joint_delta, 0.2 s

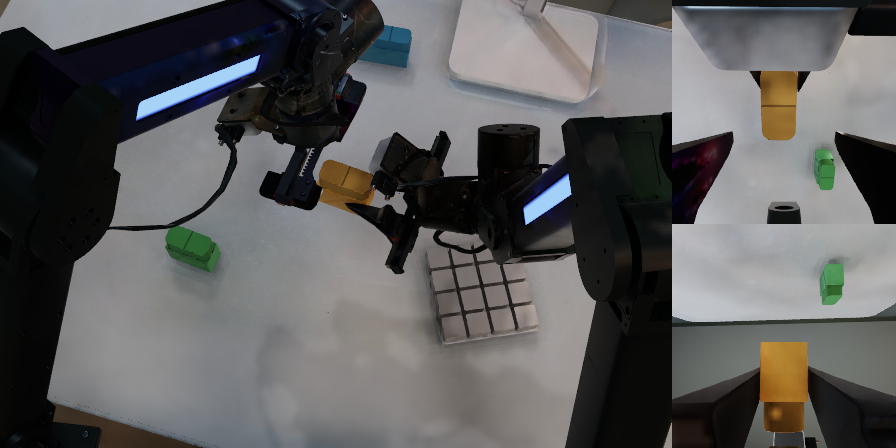R joints 13 120 45 28 -51 -43, 345 -25 176, 21 87 -45, -97 24 1, 31. L joints -33 124 94 -57 5 -108, 352 21 219, -2 -10 -99, -97 23 0, 83. Camera -25 -47 956, 39 6 -92, 14 -99 0

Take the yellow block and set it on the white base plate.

R472490492468478460469 L541422487423500546501
